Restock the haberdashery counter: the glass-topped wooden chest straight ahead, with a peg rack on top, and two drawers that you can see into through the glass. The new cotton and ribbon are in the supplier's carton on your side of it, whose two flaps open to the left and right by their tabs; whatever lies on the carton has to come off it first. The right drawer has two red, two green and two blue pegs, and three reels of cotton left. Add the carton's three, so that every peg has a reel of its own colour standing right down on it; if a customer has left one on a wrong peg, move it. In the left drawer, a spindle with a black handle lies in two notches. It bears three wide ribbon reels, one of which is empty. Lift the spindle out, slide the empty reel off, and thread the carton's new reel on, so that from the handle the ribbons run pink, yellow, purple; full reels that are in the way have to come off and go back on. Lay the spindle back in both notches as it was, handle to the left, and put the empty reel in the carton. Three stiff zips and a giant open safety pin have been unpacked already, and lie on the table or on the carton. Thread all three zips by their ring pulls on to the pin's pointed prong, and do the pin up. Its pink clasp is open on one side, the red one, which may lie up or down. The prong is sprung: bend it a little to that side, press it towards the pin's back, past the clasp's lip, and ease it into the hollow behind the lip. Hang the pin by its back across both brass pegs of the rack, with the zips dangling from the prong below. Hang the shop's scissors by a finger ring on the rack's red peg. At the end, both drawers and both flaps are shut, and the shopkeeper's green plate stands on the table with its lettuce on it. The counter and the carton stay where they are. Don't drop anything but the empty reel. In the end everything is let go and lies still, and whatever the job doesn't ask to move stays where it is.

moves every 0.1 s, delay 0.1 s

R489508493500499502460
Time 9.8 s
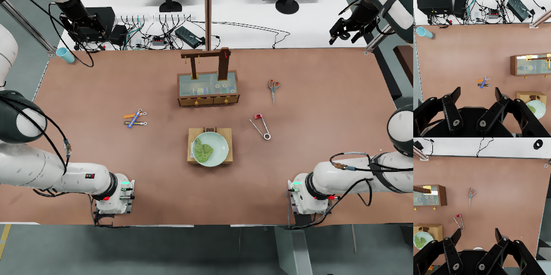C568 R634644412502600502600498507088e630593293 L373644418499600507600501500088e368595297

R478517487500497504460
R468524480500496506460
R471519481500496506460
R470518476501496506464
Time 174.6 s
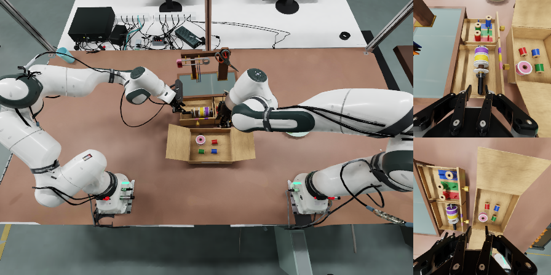C568 R508706349469595495526503403040e614594287 L459736388546588503508499400038e333633337

R490514493495473502500
R489514492495472502500
R489514493495472502500
R489514493495472502500
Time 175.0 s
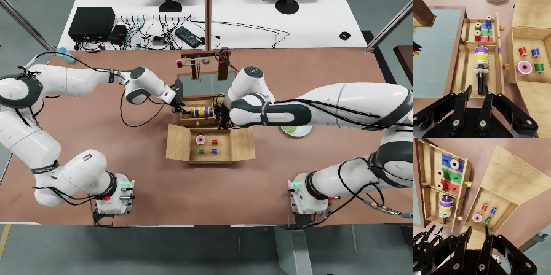C568 R507709347471595487548502412040e613595291 L459736388546588503508499400038e333633337

R490514494495472501500
R491515495496472500500
R492515496497472500500
R492516496497471500500
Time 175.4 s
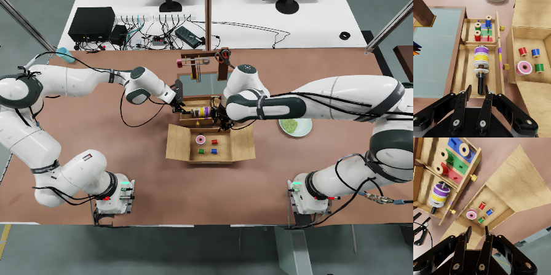C568 R506711344476594477570501428040e611597297 L459736388546588503508499400038e333632337

R492516495497471500500
R492516495496471500500
R491516495496471500500
R491516496496471500500
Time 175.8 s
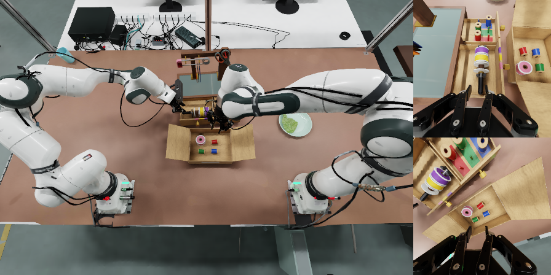C568 R506714342483594471587500451040e609599304 L459736388546589503508499400038e333632337

R491516496496472500500
R492516496496472500500
R492516496496472500500
R492516496497471500500 L501500498
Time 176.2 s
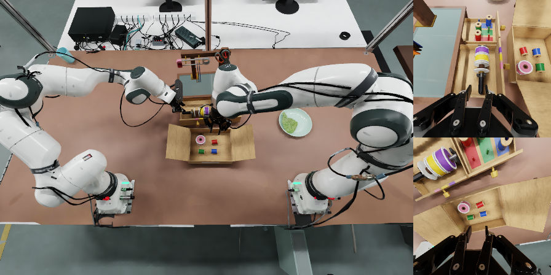C568 R505717340492594466597500476040e606603310 L459736388546589503508499400038e333632337

R492516495497471500500 L501500498
R492516495496471500500 L501500498
R492516495496472500500 L501500498
R492516495496472500500 L501500498
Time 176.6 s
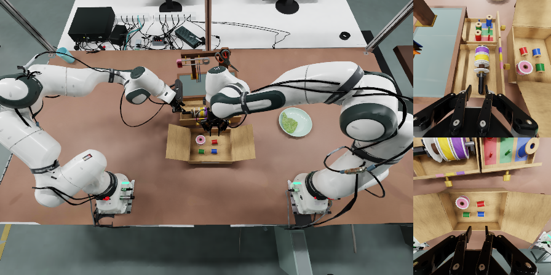C568 R504720338502594465600499504040e602606316 L459736388546589503508499400038e333632337

R492516496496472500500 L501500498
R492516495496471499500
R492516495497471499500
R492516495497471499500
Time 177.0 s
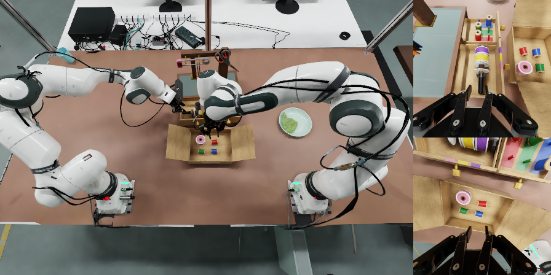C568 R504722337512593466595499532040e598611319 L459736388546589503508499400038e333632337

R492516495496472499500
R493516495496472499500
R493517495496472499500
R493517495497472499500
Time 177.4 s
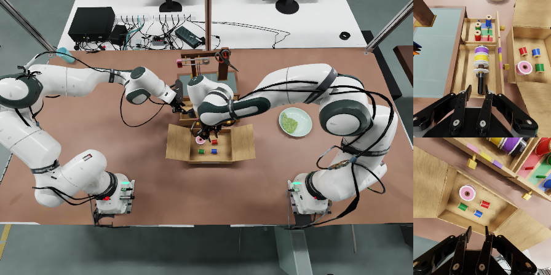C568 R503725335522593470582499557040e593615322 L459736388546589503508499400038e333632337

R493517495497472498500
R493517495497472498500
R494517495497472498500
R494517495497472498500
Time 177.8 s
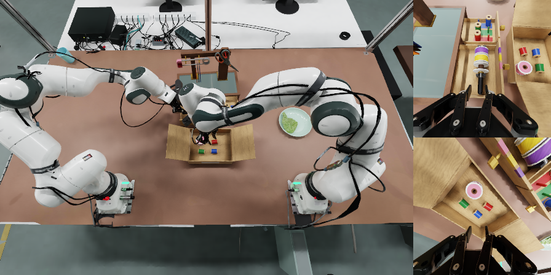C568 R502728333531592477564498577040e588619322 L459736388546589503508499400038e333632337

R494517495497472498500
R494517495497472498500
R494517495497471498500
R495517495497471498500
